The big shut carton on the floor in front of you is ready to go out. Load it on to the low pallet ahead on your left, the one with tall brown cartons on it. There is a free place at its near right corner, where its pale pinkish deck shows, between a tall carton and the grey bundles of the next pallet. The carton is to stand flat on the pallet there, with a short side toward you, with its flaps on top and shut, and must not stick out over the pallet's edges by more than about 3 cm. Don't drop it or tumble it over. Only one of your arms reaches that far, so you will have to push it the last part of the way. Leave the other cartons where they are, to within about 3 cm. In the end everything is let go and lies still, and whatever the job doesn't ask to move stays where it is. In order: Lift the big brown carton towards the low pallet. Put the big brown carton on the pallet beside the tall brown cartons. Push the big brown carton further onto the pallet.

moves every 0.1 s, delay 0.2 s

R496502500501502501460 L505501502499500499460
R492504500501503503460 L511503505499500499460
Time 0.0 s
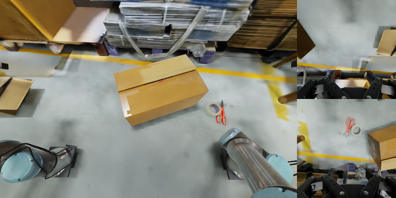C566 R652584325500588548400499502087 L348586327498588548400498500087

R479509501503508506460 L527507512497500497460
R468513501505512510490 L541510518495499496490
R453519502507518514460 L561515526493499494460
R441524502508522518460 L576518533491499492460
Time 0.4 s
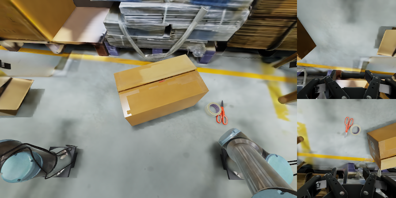C566 R650585325500587549400497505068 L351587328499588547400499500072

R433528502510525520460 L588521538490499491460
R427531502510527522460 L595523541489499490460
R425532501511528523463 L599524542489498490460
R424533501511529524476 L601524543488498490465
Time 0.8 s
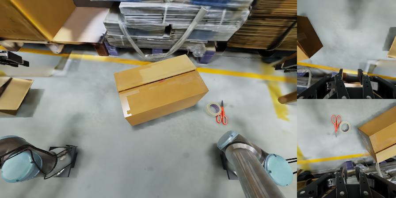C566 R635592326497583556405481523024 L370592336505592540400506499034

R423533499511530524490 L601525543488498490481
R423532498511530524492 L602525543488498490492
R423532495512530524500 L602527543488499490493
R423533493512530525500 L602528543488499489500
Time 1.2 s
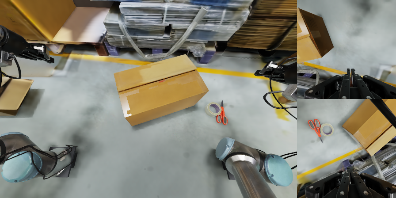C566 R617600326496577564419461543000 L394598347513594530401514496003

R424533490512530525500 L601529543488499489500
R424533487512529525500 L601530543489498489500
R425533483512529525500 L600531543489498490500
R425534480512529524500 L600532543489498490500
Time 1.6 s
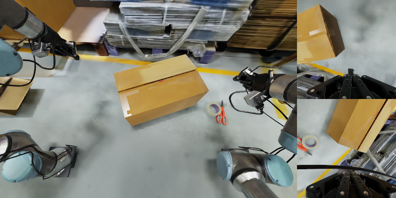C566 R601607325499571570438444555000 L415603356520595522403522494000

R425534476512529524500 L600533543489498490500
R426534473512530524500 L600534543488499490500
R426535469512530524500 L599536543488499490500
R427535466512530524500 L599537542488499490500
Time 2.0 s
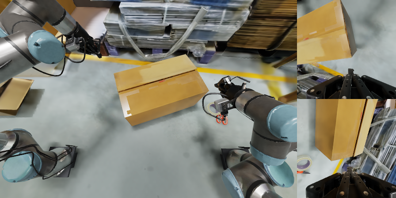C566 R581616320504563577469428561000 L442612368528595513405530489000

R427534464512529524500 L598538542489499490500
R427534462513529524500 L598539542489498490500
R427534460513529524500 L598540542489498490500
R428534459513529524500 L598541542489498490500
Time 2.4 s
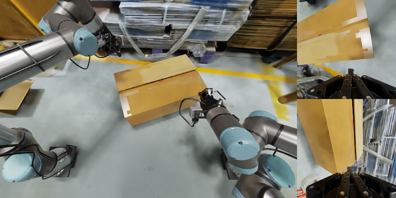C566 R566624314511559580496420559000 L463619377535593505408536486000

R428534458512529524500 L598541541489499490500
R428534458512529523500 L597541541489499490500
R429534459512529523500 L595540540489499490500
R431534460512528522500 L592540539489499490500
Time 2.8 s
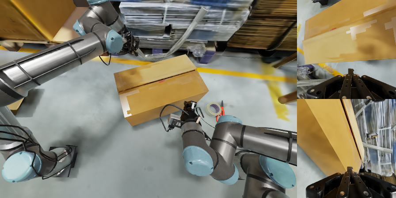C566 R549632304520554582526417549000 L486629387543590497411542481000

R438531464511526520500 L581536534490499491500
R445527467510523518500 L572532530491499492500
R457521474508518514500 L555525523493499494500
R468515481506513510500 L541519517495499496500
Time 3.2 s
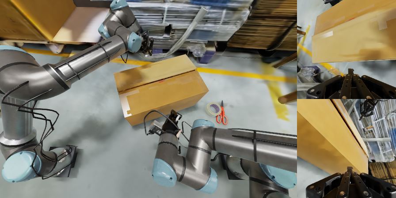C566 R531641294531551580552420531000 L510639397551585489415548476000

R480510488504508507500 L526513510497499498500
R488506493502504504500 L515508505
R494503496501502502500 L508505502
R497502498 L504503501
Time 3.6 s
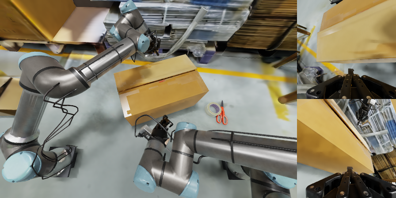C566 R524644290535550579561424521000 L520643401554583486417549473000

R498501499 L502502500
L501502500
hold
hold
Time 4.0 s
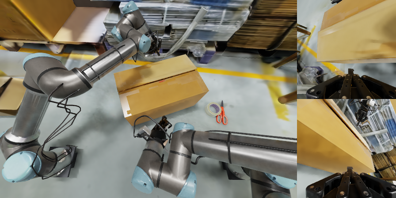C566 R523645290535550579562424520000 L520643402554583486417549473000

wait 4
R499503503 L500503499499501500500
R499507505 L501507499
R496516513 L502518497497502500500
R495525520 L503527496496503499500
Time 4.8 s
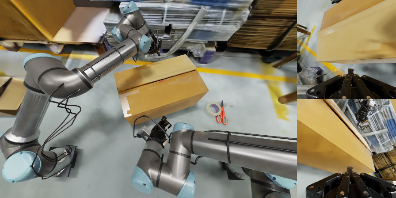C566 R523645290535550579562424520000 L521644401554583485417549473000

R493532525 L503535495495503499500
R492537529 L503541494494503499500
R492537529 L503541493494503499500
R493535529 L503540492494503499500
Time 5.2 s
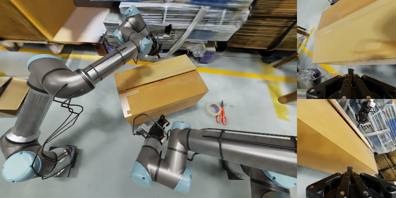C566 R522650293535550579562424520000 L521649400554582482417549473000

R494530526 L504533490496502500500
R495525523 L504527489497502500500
R496519518 L503519490
R497513513 L503514491
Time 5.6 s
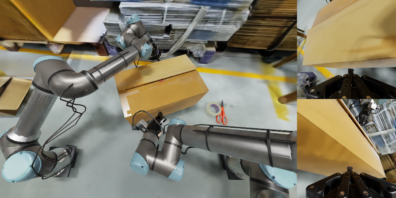C566 R519658300535550579562424520000 L522658398554581477417548473000

R498508509 L502509494
R499504506 L501505496
R499502503 L501502498
R500501502
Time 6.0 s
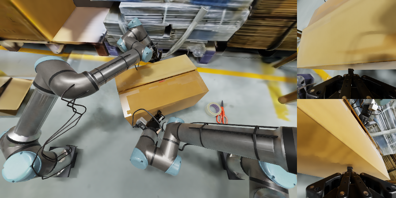C566 R519662303535550579562424521000 L523662396554581475416547473000

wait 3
L500498500
L500498500
L500498500
hold
hold
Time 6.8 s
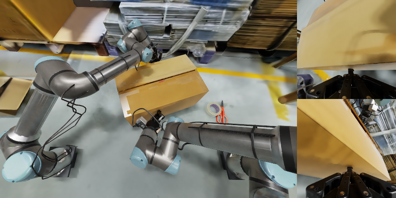C566 R519662304535550579562424520000 L523663396554581475416547473000

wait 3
R500500500
R500499500 L500500499
R500499501
L500499499
R499499501 L500499499
R499498502 L501499499
R499498502 L501499499
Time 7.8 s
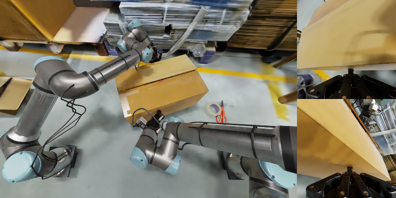C566 R519662305535550579562424520000 L523662395554581475416547473000

R499498502 L501499499
R499498502 L500498499
R499498502 L500498499
R499498502 L500499499
R499498502 L500499498
R500500500 L500500500
hold
R500500499 L500500501
R500500498 L500500502
R500500498
R500500498 L500502502
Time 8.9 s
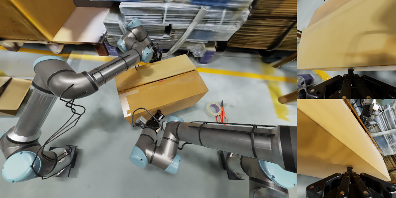C566 R518662305535550579562424521000 L523662395554581476416547473000

R500500498 L500503501
L500503501
L499503501
L499502501
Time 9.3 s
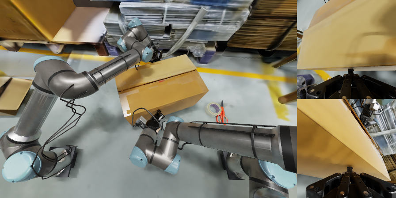C566 R518662305535550579562424520000 L524661396554581476416548473000

hold
hold
hold
hold
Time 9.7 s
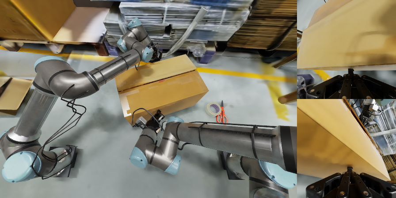C566 R518662304535550579562424520000 L523662396554581475416547473000

hold
L501499499
R500500501 L501498498
R500499502 L500497498
R500498502 L500496497
R500496502 L500494496
R499495502500500499500 L499492496501500499500
R498492502 L498489496
R497490502500499498500 L496487496501499498500
R495486501 L492483495
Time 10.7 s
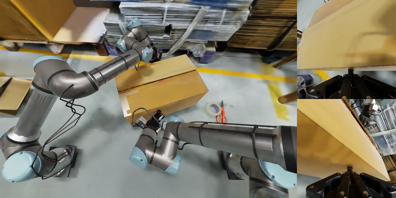C566 R518661305535550579562424520000 L523662395554581475416547473000

R493483500501498498500 L488479494501498497500
R490478499501497497500 L482474493501497497500
R487475498502496497500 L478471491501496496500
R484472497502495496500 L471467490501495496500
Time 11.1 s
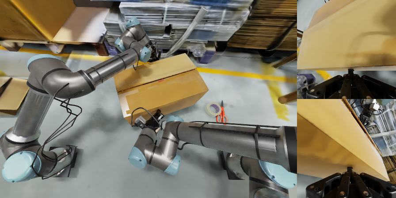C566 R518659304535549580560423521000 L521659395555580477417549472000

R481469496502494496500 L466465488501495496500
R479468495502494496500 L461463487501494496500
R478467494503493496500 L459462486501494495500
R481471495502494497500 L464467487501494496500
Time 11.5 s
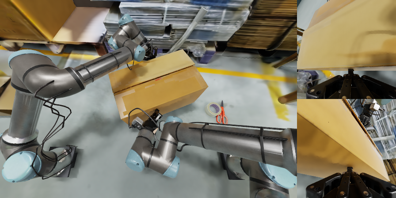C566 R513652303533547582556421523000 L513651393559579481420552469000

R483475496502495498500 L469472489500495496500
R486479497502496498500 L475477490500496497500
R488481498502497499500 L479480491500497498500
R490484499502497499500 L482482492500498498500
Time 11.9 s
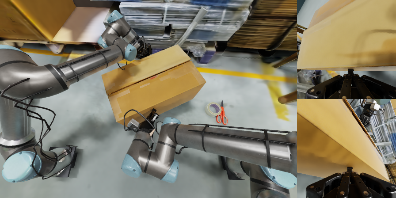C566 R509647301530546584553419525000 L505644392562577485423554466000

R490484499502497499500 L483483492500498498500
R490485499501497499500 L483484492500498498500
R490485499501497499500 L483484492500497498500
R490485499501497499500 L482483492500497498500
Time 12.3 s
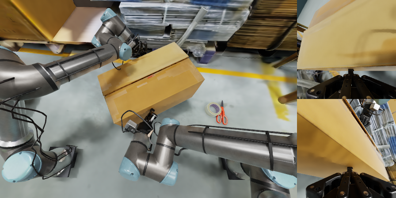C566 R507644301529544585551418526000 L499640391563577487425556465000

R490485499502497499500 L484484492500497498500
R490485499502497499500 L483484492500498498500
R490485499502497499500 L483484492500498498500
R490485499502497499500 L483484492501498498500
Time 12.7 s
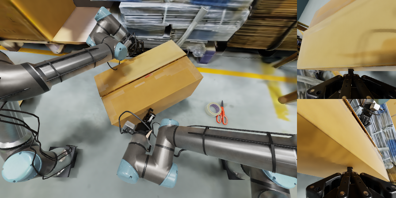C566 R504640300527543586549417527000 L494636390564576489427557463000

R490485499501497499500 L483484492501497498500
R490485500501497499500 L484484492501497498500
R490485500501497499500 L484484493500497498500
R491485500501498499500 L484485493500497498500
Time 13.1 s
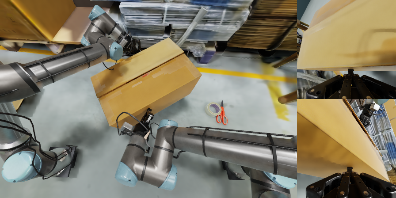C566 R502638299525543587547416527000 L490633388566575491429558461000

R491486500502498499500 L484486493
R492487500 L485486493
R492488500502498499500 L486487493500498498500
R493489500 L488488493
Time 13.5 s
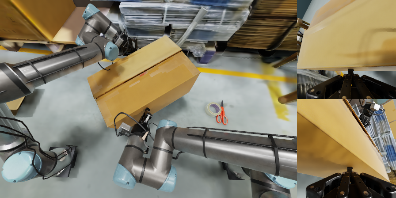C566 R500635299524542588546416528000 L486630388567574493430559460000

R494491501 L491490494
R494491501501498499500 L492491494
R495492501 L493491494500499499500
R495492501 L493491494
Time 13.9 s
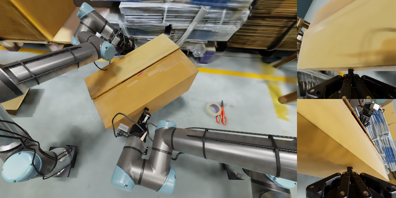C566 R499633298523541588545415528000 L483628387567574495431560459000

R495492501 L494492494
R496492501501499500500 L494492495500499499500
R496493502 L495493495
R497493502 L496494495
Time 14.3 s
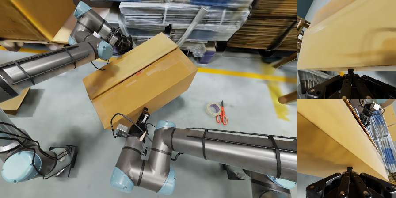C566 R498632298522541589544415528000 L480626387568573496432560458000

R497493502 L496494495
R497494501501499500500 L497494495500499499500
R497494501 L497495496
R497494501 L498495496
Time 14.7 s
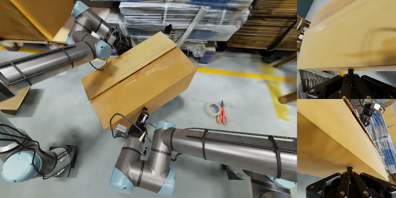C566 R497631298521540589543414528000 L479625386568573497433561458000

R498494501 L498496496
R498495501 L498496496
R498495502 L498496496
R498495502 L498496496
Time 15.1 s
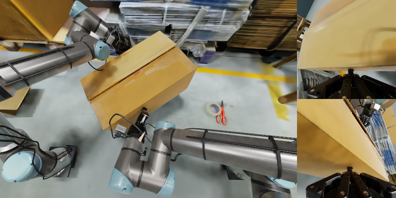C566 R497630298521540589543414529000 L478624386568573497433561458000

R498495502501499500500 L499496496
R498495502 L499496496
R498495501 L499496496500500499500
R498495501 L499496495
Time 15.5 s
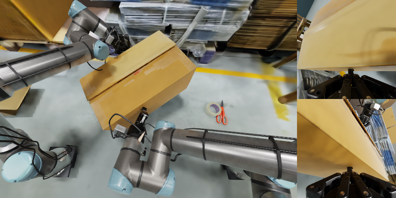C566 R496630298520540589543414529000 L477624386569573498433561457000

R498496501 L499496495
R498496501 L498495495
R499496502 L499496496
R499496502 L500496496
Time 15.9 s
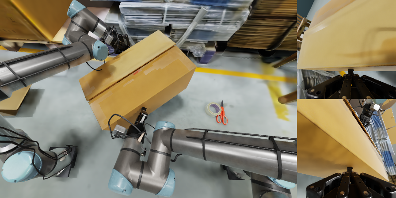C566 R496629298520540590542414529000 L476623386569573498434562457000

R499497502 L501497496
R499497502 L501498496
R499497502 L502498496
R499497502 L502498496
R500497502 L502498496
R500497502 L502498496
R500497502 L502498496
R500497502 L502498496
R500497502 L502498496
R500497502 L502498496
R500498502 L502498496
R497498502501499500500 L497498495500499499500
R494498502501498500500 L491498495
R492498502501497500500 L485498494500497499500
R491499502501496500500 L481498493499497499500
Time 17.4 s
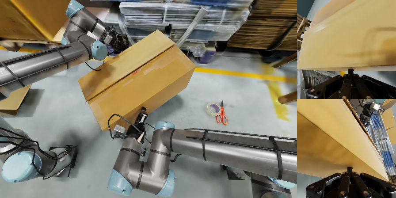C566 R495629297519540590542414529000 L475623385569572499434562457000

R490499501500496500500 L479498493499496500500
R490500501500496500500 L478498493499496500500
R489500501500496500500 L478498493499496500500
R489500501500496500500 L477498493500496500500
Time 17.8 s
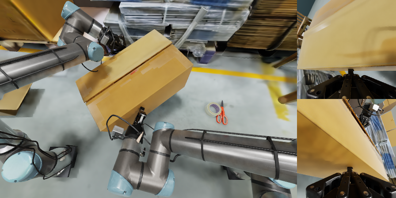C566 R493628297517539590541414530000 L471623385569572501436562455000

R491500501500497500500 L483498494500497499500
R491500502500496500500 L482498494500497499500
R490500502500496500500 L482498494500497499500
R489500503500496500500 L480498494500496499500
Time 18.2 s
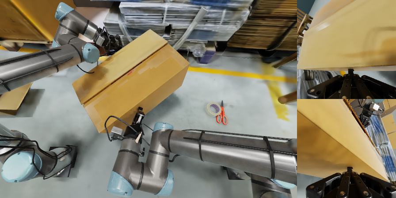C566 R491628297513539591540414531000 L465623384569572503437562453000

R489500503501496500500 L479498494500496500500
R489500503501496500500 L478498494500496500500
R489499503501496500500 L478498494500496500500
R488499503500496500500 L477498494499496499500
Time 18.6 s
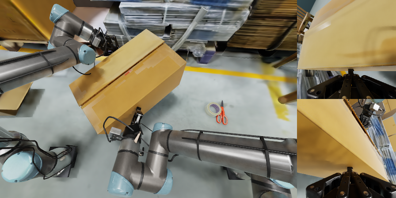C566 R488628298510539591539414533000 L459622383569572506439562451000

R488499503500496500500 L477499494499496499500
R490499502500497500500 L482499494499497499500
R491500503500496500500 L482498494500497499500
R491500504500496500500 L482498494500497499500
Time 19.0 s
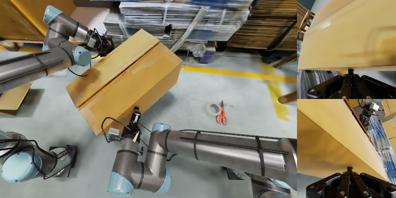C566 R486628298507539592537414534000 L454623382569572508441562448000

R490500504500496500500 L481498494500496499500
R489500505500496500500 L479498494500496500500
R489500506500496500500 L478498494500496500500
R488499506500496500500 L477498494500496500500
